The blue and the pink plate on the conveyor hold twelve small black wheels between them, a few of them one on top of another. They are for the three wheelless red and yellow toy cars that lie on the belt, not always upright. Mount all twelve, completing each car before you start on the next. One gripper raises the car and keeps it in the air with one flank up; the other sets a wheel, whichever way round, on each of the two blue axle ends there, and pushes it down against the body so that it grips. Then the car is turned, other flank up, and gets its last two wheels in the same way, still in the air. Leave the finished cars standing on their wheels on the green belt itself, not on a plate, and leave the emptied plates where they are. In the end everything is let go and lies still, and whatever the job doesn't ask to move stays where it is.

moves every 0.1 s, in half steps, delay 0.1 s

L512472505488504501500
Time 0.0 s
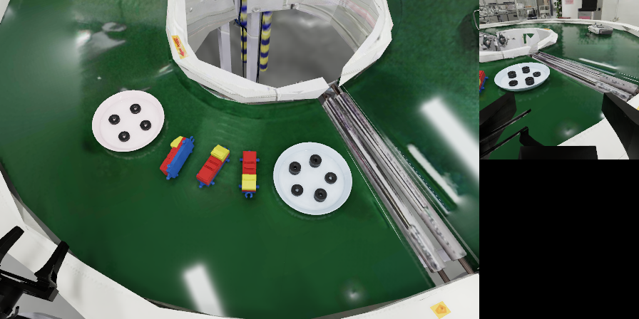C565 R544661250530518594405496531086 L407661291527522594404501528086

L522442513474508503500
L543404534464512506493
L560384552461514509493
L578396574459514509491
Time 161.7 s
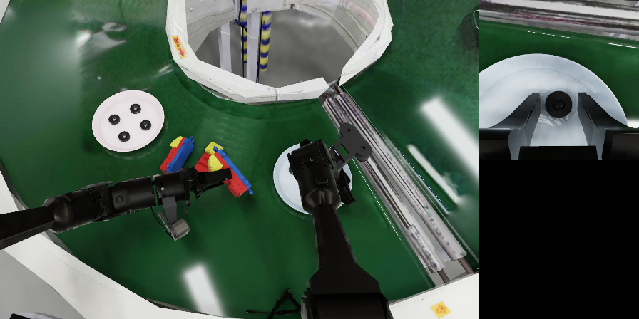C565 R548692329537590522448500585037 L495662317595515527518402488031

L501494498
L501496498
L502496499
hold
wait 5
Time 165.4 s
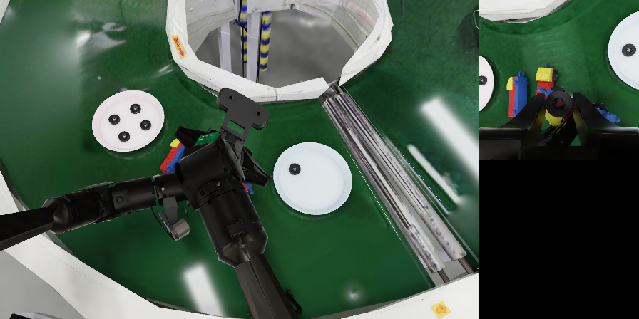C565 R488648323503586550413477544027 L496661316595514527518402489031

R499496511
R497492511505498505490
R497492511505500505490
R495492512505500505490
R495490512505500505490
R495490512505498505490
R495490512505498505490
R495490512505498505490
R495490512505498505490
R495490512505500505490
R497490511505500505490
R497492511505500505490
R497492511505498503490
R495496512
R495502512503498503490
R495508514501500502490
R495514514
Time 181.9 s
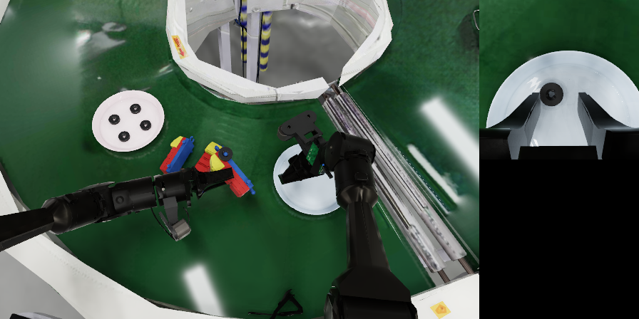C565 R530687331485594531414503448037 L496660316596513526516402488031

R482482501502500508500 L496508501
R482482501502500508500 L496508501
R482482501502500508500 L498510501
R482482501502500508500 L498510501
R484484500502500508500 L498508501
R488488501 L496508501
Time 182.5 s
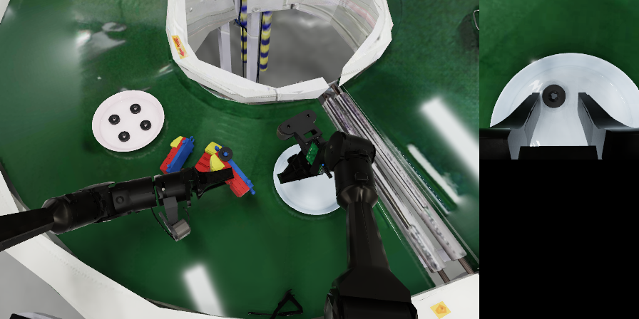C565 R529686331483593531414502449037 L496660316596513526516402488031

R494492500 L496508501
R496494499 L496508501
R496496499 L498508501
R498496499 L498508501
R498496499 L498508501
R498496499 L498508501
R498496499 L498508501
R498496499 L498506501
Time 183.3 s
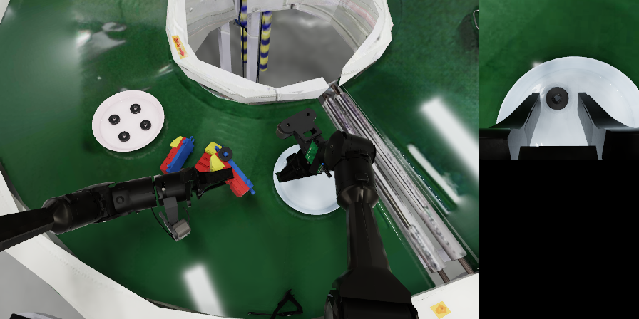C565 R528686331482593532414501449037 L496660316596513527517402488031

L498504499
hold
hold
hold
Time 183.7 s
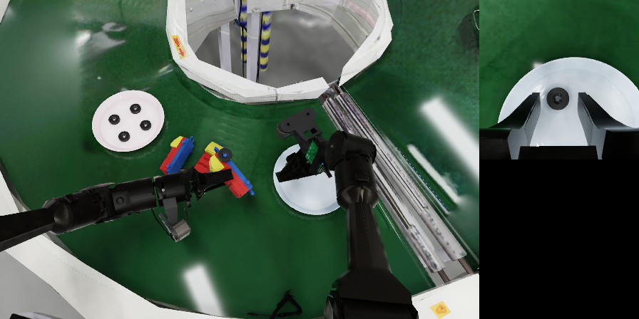C565 R528685331482593532414501449037 L496661316595514527517402488031

hold
R500510500
R501518502
R501518502
R501520504
R501524504
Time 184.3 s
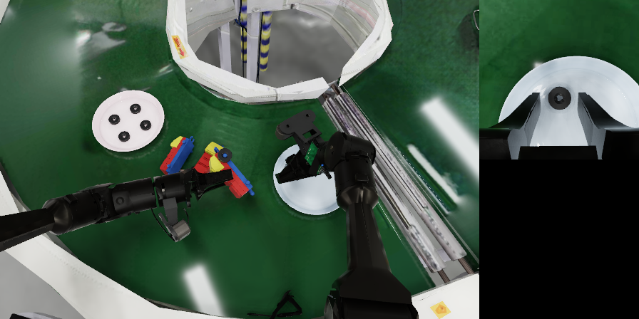C565 R528686330481593532414500448037 L496661316595514527517402488031

R501528504
R501530504
R501532504
R501534504
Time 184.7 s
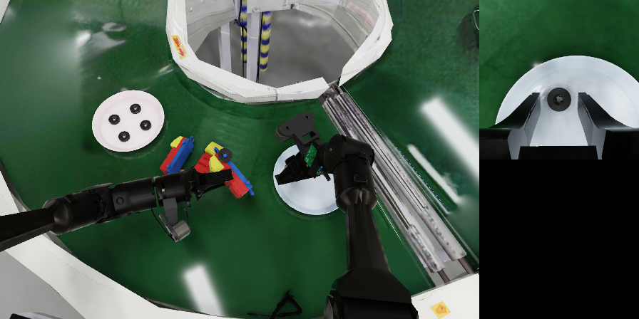C565 R528688331481593532414501449037 L496661316595514527517402488031

R501530504
R501524502
R501518502
R501516502
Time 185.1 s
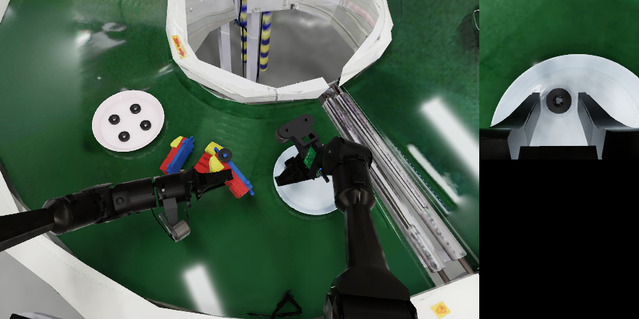C565 R528690331481593532414501449037 L496661316595514527517402488031

R501516502
R501516502
R501516502
R501516502
R502516501
R500514500
R500510500
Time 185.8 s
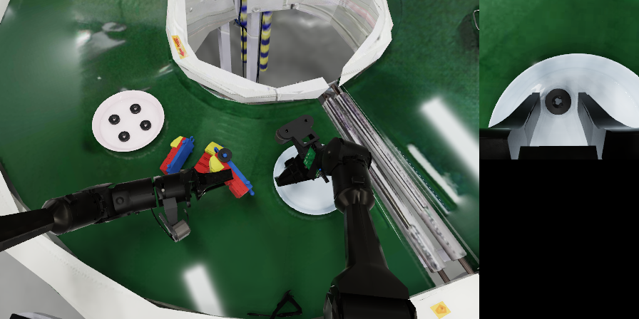C565 R528691331481593532414501449037 L496661316595514527517402488031

R500506500
R501504502
R500504500
R500504500
R500504500
R500504500
R500504500
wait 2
R500502500499500498463
R500500500499500498463
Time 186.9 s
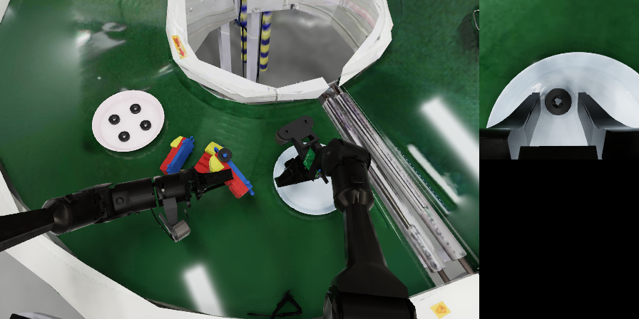C565 R528692331481593532414500449032 L496661316595514527517402488031

R500500500499500498474
R502498501499500498474
R504498501499500498474
R504498501
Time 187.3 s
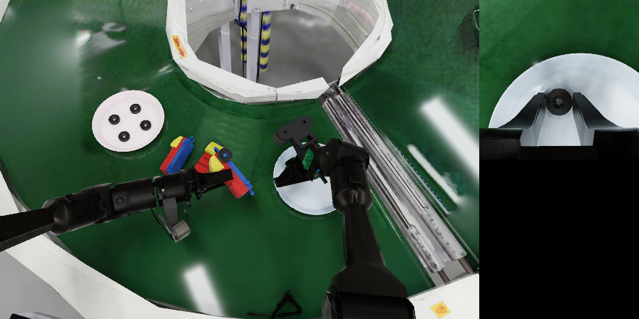C565 R527692331481593532414500448027 L496661316595514527517402488031

R505474496
R507452494498500499490
R502426493
R500404494501498498490
R476380480509492504490
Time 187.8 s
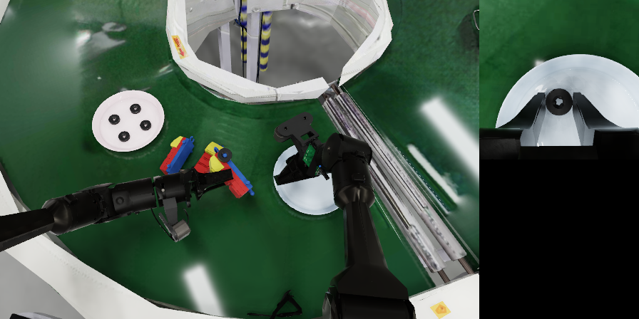C565 R527687330481594530415500448027 L496661316595514527517402488031

R453368465515486508490
R441362452519482509490
R435364445520480511490
R432376434520476511490
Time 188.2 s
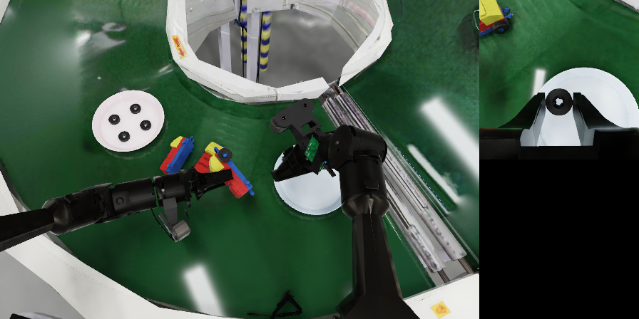C565 R522667326476590537418501443027 L496661316595514527517402488031

R429388424518474512490
R420416412513470515490
R411440402507466519490
R424480436506476515490
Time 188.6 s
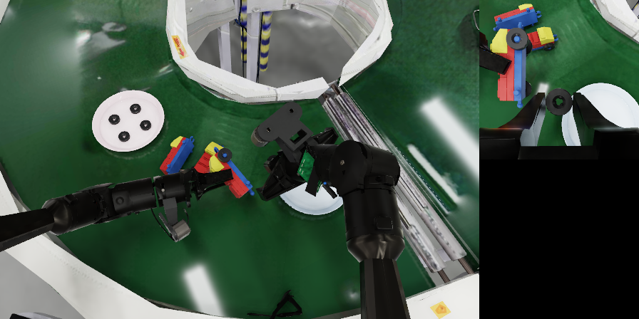C565 R511649314464584541427503431027 L496661316595514527517402488031

R441510473508486512490
R461534502504496507490
R476546517
R491530511499502504490
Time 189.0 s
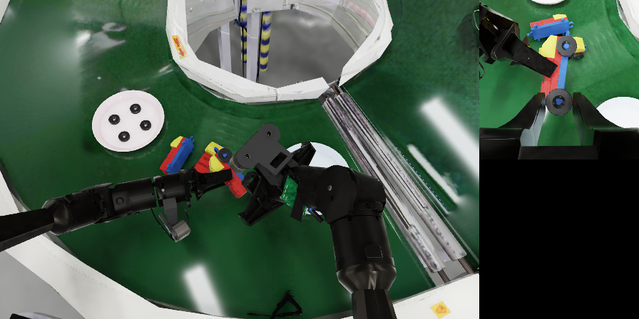C565 R502650308457581540434502425027 L496661316595514527517402488031

R497518505495500504490
R499512502495500504490
R499510502495500504490
R499510504
